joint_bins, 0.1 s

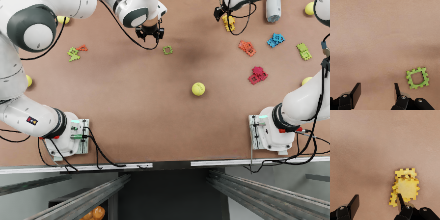R joints 5 27 16 -115 -10 141 1, 568 -314 77, -1 1 -100, 44 -90 -1, 68. L joints -29 32 -18 -109 16 137 -52, 436 83 78, 0 2 -100, -8 -100 -2, 60. Camera -168 23 1052, 22 -1 -97, -3 -100 0

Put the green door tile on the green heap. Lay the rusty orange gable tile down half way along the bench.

136 129 129 129 128 127 138 197 141 121 124 115 128 133 158 171
